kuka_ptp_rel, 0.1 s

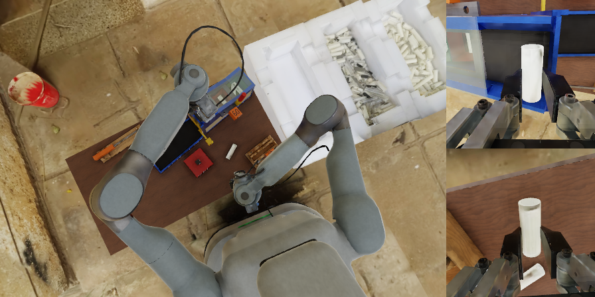R joints 11 73 -88 120 -33 -27 -74, 237 -4 220, 16 -1 -99, 7 100 0, 19. L joints -48 -74 91 -75 -19 -20 73, 531 47 431, -2 3 -100, -31 95 3, 19. Camera 275 58 1493, 8 -4 -100, -38 -92 0

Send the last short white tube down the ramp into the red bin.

R: PTP_REL {A1 0.47, A2 0.24, A3 -0.39, A4 0.00, A5 0.40, A6 -0.22, A7 0.45}
R: GRIP(0.0)
L: PTP_REL {A1 0.13, A2 -0.32, A3 0.10, A4 0.27, A5 0.00, A6 0.04, A7 -0.24}
L: GRIP(0.0)
